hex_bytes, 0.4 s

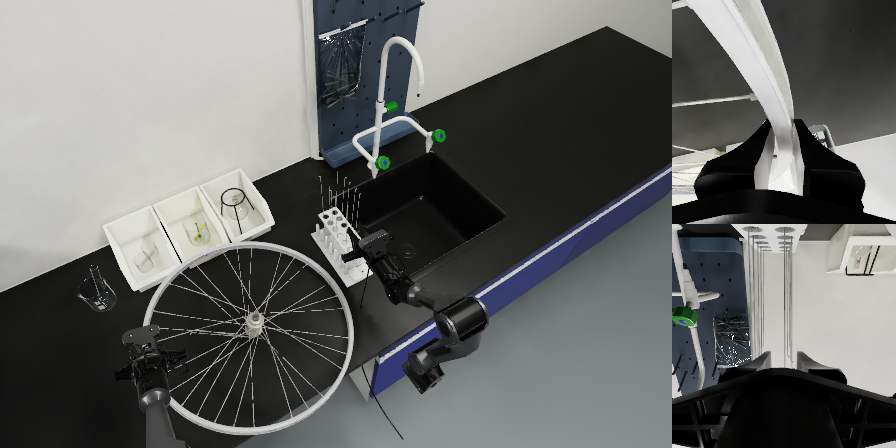R 55 1013 771, -50 -5 87, -87 1 -50, 28. L -477 1102 418, -40 79 47, -88 -19 -44, 14. Camera 1235, 0 79 62, 100 0 0

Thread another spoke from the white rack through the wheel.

80D7F58E2800800800AF0800800800800800800E4B
